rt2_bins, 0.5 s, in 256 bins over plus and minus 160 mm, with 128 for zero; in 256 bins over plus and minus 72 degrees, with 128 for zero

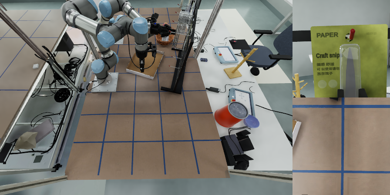R 402 -504 357, 0 0 -100, 1 -100 0, 88. L 637 -281 481, 96 -29 -1, -29 -96 0, 17. Camera 433 -1113 997, -1 48 -87, 100 -1 -1

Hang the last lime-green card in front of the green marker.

0 128 128 128 128 128 128 0 126 128 127 128 128 128 168
